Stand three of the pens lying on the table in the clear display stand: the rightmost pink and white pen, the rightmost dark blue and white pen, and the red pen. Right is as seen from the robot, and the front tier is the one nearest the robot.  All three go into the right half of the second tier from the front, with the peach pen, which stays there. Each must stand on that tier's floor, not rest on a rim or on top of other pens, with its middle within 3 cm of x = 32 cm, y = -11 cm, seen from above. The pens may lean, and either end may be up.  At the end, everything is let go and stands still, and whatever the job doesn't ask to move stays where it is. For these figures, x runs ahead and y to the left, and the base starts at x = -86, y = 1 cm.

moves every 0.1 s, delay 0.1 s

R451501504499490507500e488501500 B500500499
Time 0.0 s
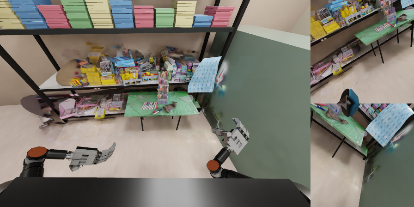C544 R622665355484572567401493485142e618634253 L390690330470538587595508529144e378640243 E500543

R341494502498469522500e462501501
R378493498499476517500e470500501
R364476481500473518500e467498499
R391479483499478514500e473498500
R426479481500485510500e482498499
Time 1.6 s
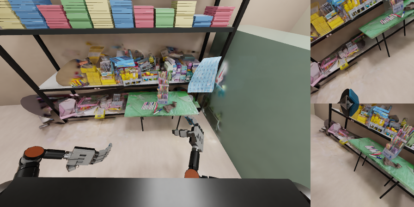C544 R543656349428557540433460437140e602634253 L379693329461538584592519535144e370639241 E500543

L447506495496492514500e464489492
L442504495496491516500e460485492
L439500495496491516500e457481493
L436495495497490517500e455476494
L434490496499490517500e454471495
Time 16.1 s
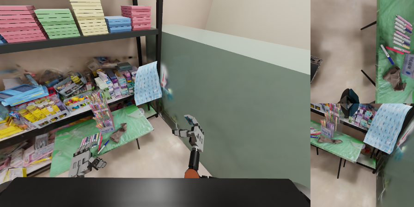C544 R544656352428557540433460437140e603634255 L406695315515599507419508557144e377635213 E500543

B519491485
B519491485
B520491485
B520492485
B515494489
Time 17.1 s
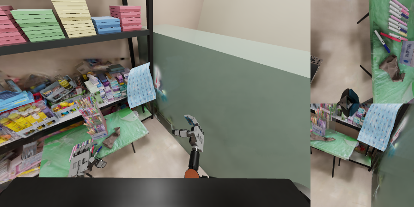C543 R538655353428557540434460437140e597633257 L400694316515599507418508557144e371634214 E500543

hold
hold
L499505499500501500500
L497511499500503500500
L496513498500503500500
L496513498500503500500
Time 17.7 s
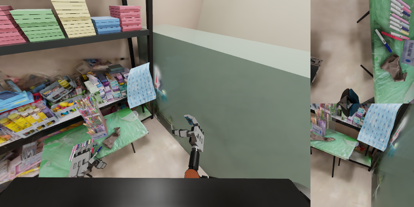C543 R538655353428557540434460437140e597633257 L399698315516598507420509559144e370634215 E500543

L496513498500503500500
L496513498500503500500
L497508499
L498508500499502501500
L498512499499503500500
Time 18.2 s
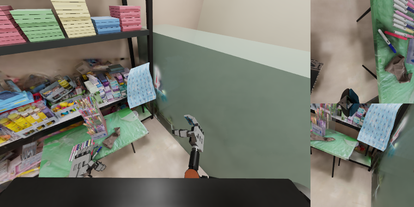C543 R538655353428557540434460437140e597633257 L398704314516599505423509563144e367634218 E500543

L497512499500503500500
L497512499500503500500
L497512499
L497511499500502501500
L499509499500503500500e494500511
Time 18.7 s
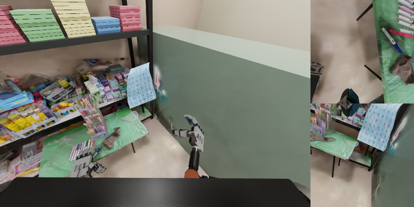C543 R538655353428557540434460437140e597633257 L396711314517598505426509567144e365634221 E500543

L499508500e495500512
L499507501
L500507500
L500507500500501501500
L499506500
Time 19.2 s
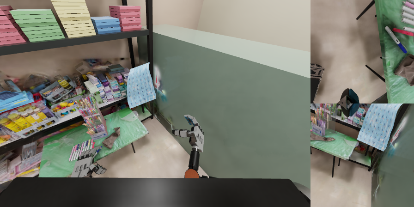C543 R538655353428557540434460437140e597633257 L396714314517598504428510568144e365634225 E500543

L499505500
L500504500500501500500e497500508
L500504500e496500509
L500503500
L500503500
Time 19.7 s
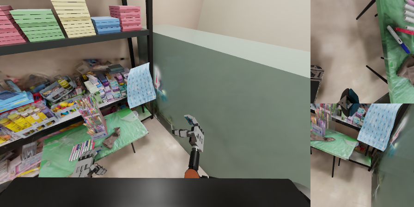C543 R538655353428557540434460437140e597633257 L396717313517599504429509569144e365635228 E500543

L500503500
L500503500
L500502500
L499502501500501500500e496499507
L499502501e495499511
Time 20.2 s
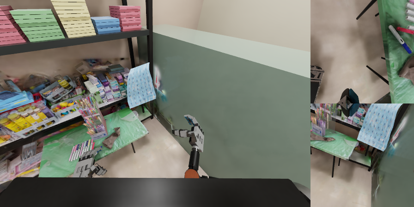C543 R538655353428557540434460437140e597633257 L396719313517599504429509570144e366635229 E500543

L500502500
L501502500
L501502501
L500502500
L500502500
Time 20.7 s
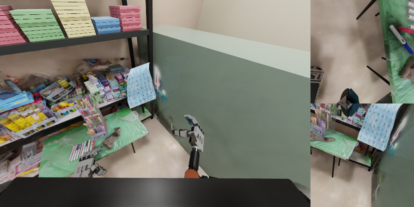C543 R538655353428557540434460437140e597633257 L396720313516599503429509570144e365635234 E500543

L500503500e495503506
Re501505500 L500503500e495503504
L500503500
hold
hold
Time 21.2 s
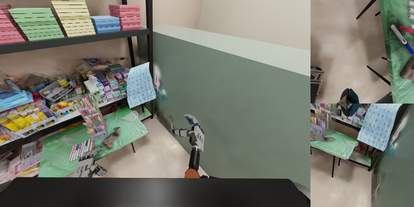C543 R538654353428557540434460437140e597633257 L396719313517599504429509570144e364635236 E500543

hold
hold
hold
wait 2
L500503501
L499506501
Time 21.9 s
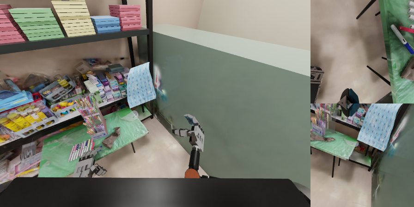C543 R538653353428557540434460437140e597634257 L395720313516599504429509570144e363635236 E500543

L499506501e495508501
L499507500
L500505501
L500505501
R500498500 L500504501
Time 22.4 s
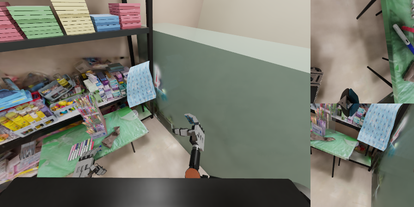C544 R542655348428557540433460437140e602637252 L399723310516599503429509570144e367638233 E500543

R500498500 L500504500e497503501
L499504500
R501498500 L500503501
R501498500 L500503500
L500503500e497503500
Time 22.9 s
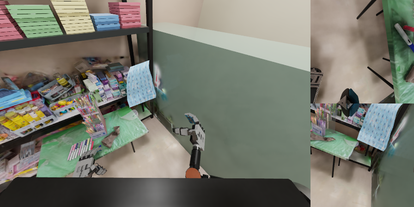C543 R543652350429557541433460438140e602635254 L400722313517599504430509571144e367637237 E500543

L499504500
L500502501
L500502501
L500503500e497503499
L500503500
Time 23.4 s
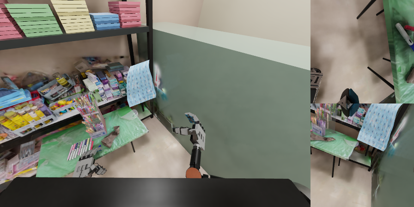C543 R543651350428557541433460438140e603635254 L400722313516599503430509571144e367637237 E500543

L500504500
L500503500
L500503500
hold
hold
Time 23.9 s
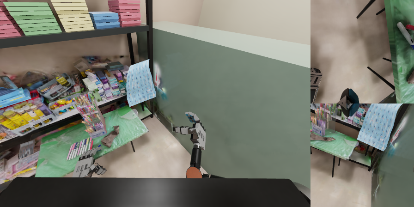C543 R547649354428557540434460437140e607635259 L403721315517599504429509570144e372636239 E500543

hold
hold
hold
hold
hold
L500500500500501500471
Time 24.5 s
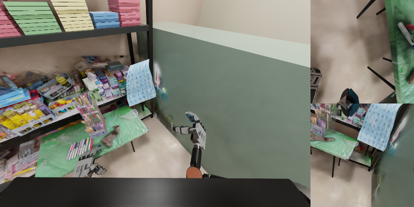C543 R547648354428557540434460437140e608635259 L403721315517599504429509570144e371636239 E500543

L500500500500501500471
hold
hold
hold
L500501499
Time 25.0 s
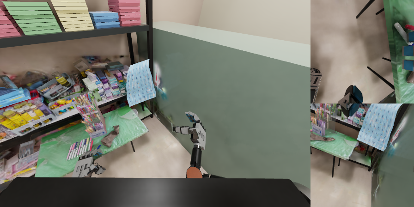C543 R547648354428557540434460437140e608635259 L403720316516599504430509570115e371636239 E500543

hold
hold
hold
hold
L498501494
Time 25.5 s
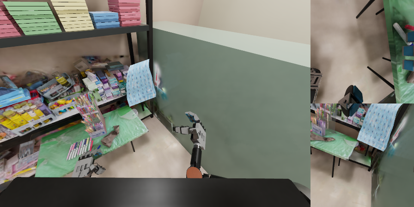C543 R547648354428557540434460437140e608635259 L403720315516599504430509570114e370636238 E500543

L496501489
L496501488
L496501488
L495501487
L496501488
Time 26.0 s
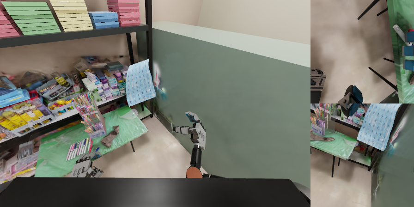C543 R547648354428557540434460437140e608635259 L401720310516599504430509570115e368635236 E500543

L496501488
L496501489
L496502490
L497503492
L499495496
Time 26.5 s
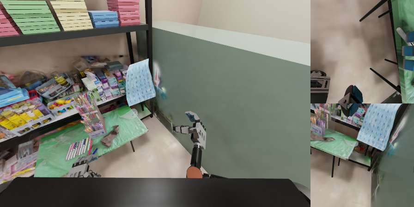C543 R547647354428557540434460437140e608635259 L399719304516599504430509570115e365633232 E500543

L499489499
L500487500
L500487500
L500487499
L500488499
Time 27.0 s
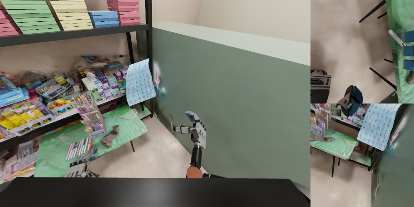C543 R547647354428557540434460437140e608635259 L399712304517599504430509570113e361632231 E500543

L500494500
hold
hold
hold
L495501503500499501460
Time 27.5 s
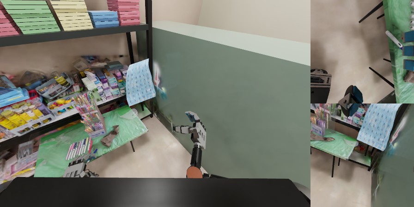C543 R547647354428557540434460437140e608635259 L399710304517599504430509570113e359631231 E500543

L490501506501497503460
L488500508502497504464
L489501508501497504460
L489501507501497504513
L489501507501497503500
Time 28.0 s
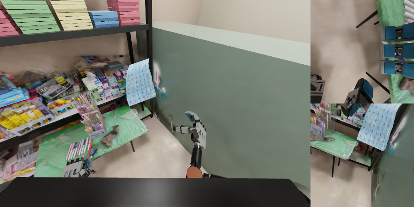C543 R547647354428557540434460437140e608635259 L393711307509599507425503567027e360632232 E500543

L491501506501497503500
L491501506501497504500
L490501507501496505500
L489501508501496505500
L489502507501496504500
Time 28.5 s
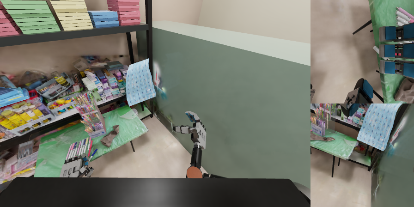C543 R547647354428557540434460437140e608635259 L388711310502600508422496562027e363633233 E500543

L489502507502496504500
L493501505501498503500
L494501505500497504500
L491502506501495505500
L492502506501495505500
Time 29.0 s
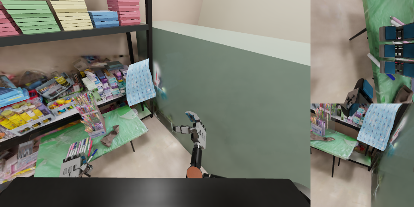C543 R547647354428557540434460437140e608635259 L383712314493599510418488556027e367635234 E500543

L492502505500496505500
L493502505501497504500
L496501503
L497502503500497502500
L495503504500496504500
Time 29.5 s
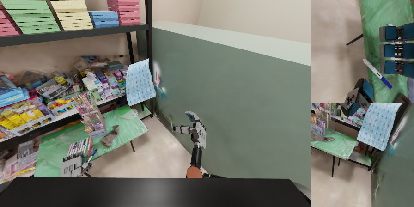C543 R547647354428557540434460437140e608635259 L379713316484598510415481550027e373637237 E500543

L496502504500496504500
L496502503500496504500
L496502503501497503500
L497502503501497503500
L498502502500498503500
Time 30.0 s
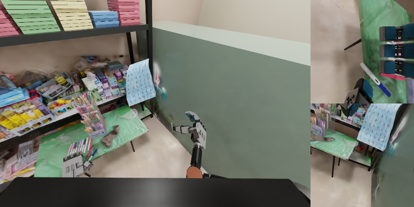C543 R547647354428557540434460437140e608635259 L376714318476597509414474544027e380638240 E500543

L498502501500498502500
L498502501
L499503502500499501500
L499503502500498502500
L499502501
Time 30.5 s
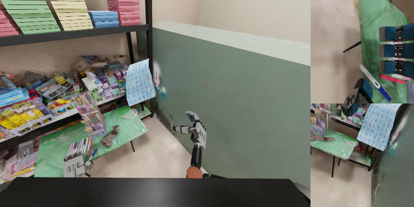C543 R547647354428557540434460437140e608635259 L375715318473596509413472541027e385639242 E500543

L499502501500499501500
L499502501500499502500
L499502501500499502500
L499502501500498501500
L499501501
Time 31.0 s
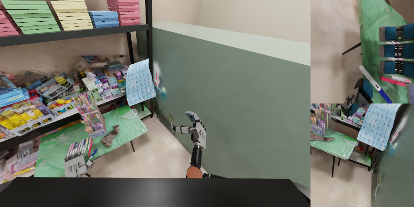C543 R547647354428557540434460437140e608635259 L375716319470595508413469540027e389639245 E500543

L499502501500499501500e506501502
L499502501
L498502500499498501500
L499502501500498502500
L499502501
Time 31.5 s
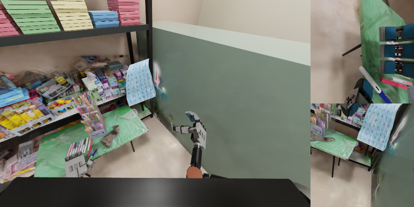C543 R547647354428557540434460437140e608635259 L374717319468594507413467537027e393639247 E500543

hold
hold
hold
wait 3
Le495504484
Le498507470
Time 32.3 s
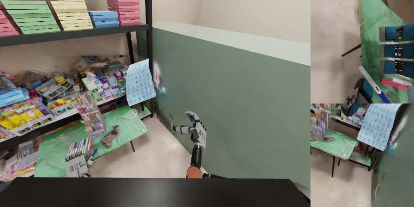C543 R547647354428557540434460437140e608635259 L376717320468594507413467538027e396639248 E500543

L495500497e508506469
L494501495e498501491
L491505489497499502500e499502487
L502508492496502500500e497501490
L492505488e500502485
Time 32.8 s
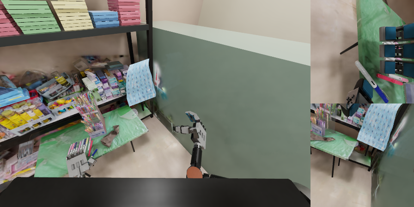C543 R547647354428557540434460437140e608635259 L374717319467594507413467535028e397640243 E500543

L503502499e499501496
L493500496e502501494
L502498505e498500501
L495500497e501501497
L502499505e499500503
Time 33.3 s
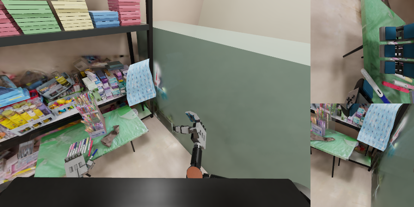C543 R547647354428557540434460437140e608635259 L376717320468595507413468538028e396640241 E500543

L495500498e502501497
L503498506e499500503
L496500498e501501497
L503498505e498500504
L498501497e502501498
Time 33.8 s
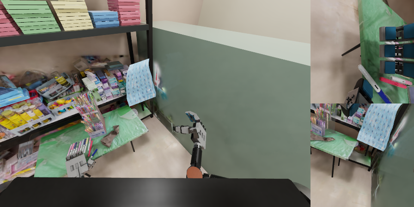C543 R547647354428557540434460437140e608635259 L374717319468594506413468536028e397640240 E500543

L504499506e500500503
L495500498e501501497
L503498505e498500503
L498500497e502501497
L504498506e499500504
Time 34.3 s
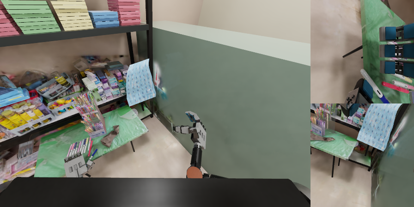C543 R547647354428557540434460437140e608635259 L375717320468594507413468537028e396640241 E500543

L497500498e502501498
L504499505e499500504
L497500497e502501498
L504498506e499500503
L497501498e502501498
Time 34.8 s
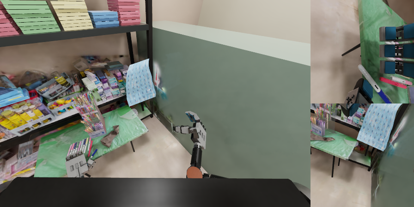C543 R547647354428557540434460437140e608635259 L373718318468594505412468535028e396640240 E500543

L503498505e499500504
L498500497e502501497
L505499505e500500504
L497501497e502501498
L504498506e499500504
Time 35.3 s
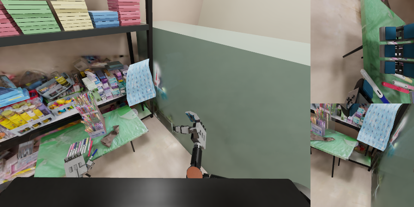C543 R547647354428557540434460437140e608635259 L375717320468594507413468537028e396640241 E500543

L498500497e502501497
L505499505e500500503
L497501497e502501498
L504498506e499500504
L499500497e502501497
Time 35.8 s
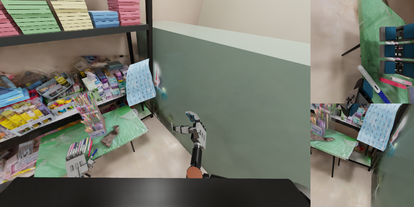C543 R547647354428557540434460437140e608635259 L373717318467594505412468535028e396640240 E500543

L505499505e499500503
L498501497e503501498
L504499505e499500504
L498501497e502501498
L504499505e498500503
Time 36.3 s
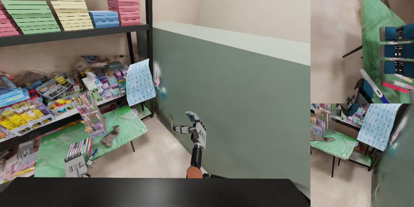C543 R547647354428557540434460437140e608635259 L375717320467594507413467537028e396640241 E500543

L498501497e502501497
L504499505e499500503
L499501497e502501498
L505498505e498500503
L498501497e501501497
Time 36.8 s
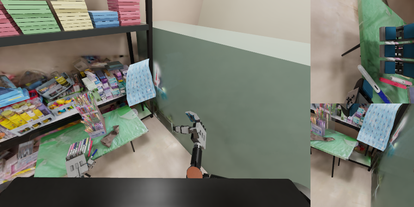C543 R547647354428557540434460437140e608635259 L374717319467594506413468536028e397640240 E500543

L504499505e499500504
L498500497e502501497
L505498505e499500503
L497501497e502501498
L504499506e499500504
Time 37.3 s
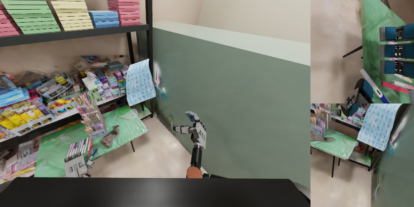C543 R547647354428557540434460437140e608635259 L375717320468594507413468537028e396640241 E500543

L498500497e502501497
L505498505e499500503
L498501497e502501497
L504499505e499500504
L498500497e502501498
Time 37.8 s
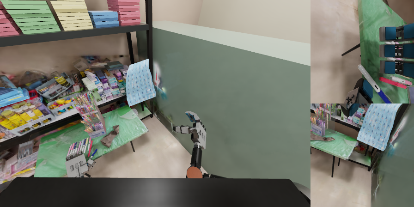C543 R547647354428557540434460437140e608635259 L374717319468594506413468536028e397640240 E500543

L505499505e499500503
L498501497e502501498
L504498505e498500503
L498501497
L504499505
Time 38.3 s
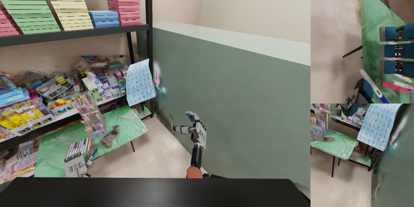C543 R547647354428557540434460437140e608635259 L374717319468594506413468536028e395640241 E500543

L502499501
hold
hold
hold
hold
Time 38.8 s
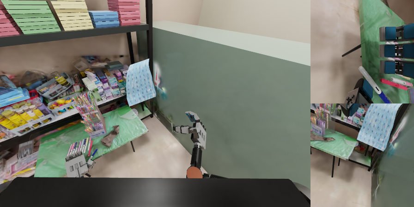C543 R547647354428557540434460437140e608635259 L374717319467594506413467537028e395640242 E500543

hold
hold
L499504501
L498507502
L498506502
